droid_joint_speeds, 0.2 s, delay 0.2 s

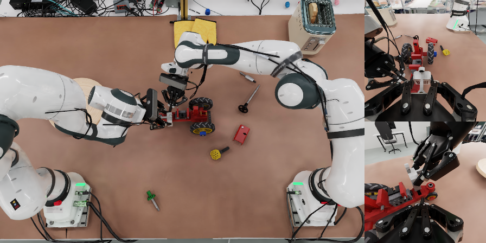R joints 26 63 31 -67 17 107 -118, 349 81 66, -68 30 -67, 40 92 0, 0. L joints -53 7 -1 -145 -114 155 143, 285 86 112, 2 -71 -71, -100 -3 0, 48. Camera -84 15 1045, 36 1 -93, -1 -100 -1

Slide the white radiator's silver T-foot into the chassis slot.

[0.00, 0.00, 0.00, 0.00, 0.00, 0.00, 0.00, 1.00, 0.01, 0.02, 0.04, 0.03, 0.07, -0.02, -0.04, 0.91]
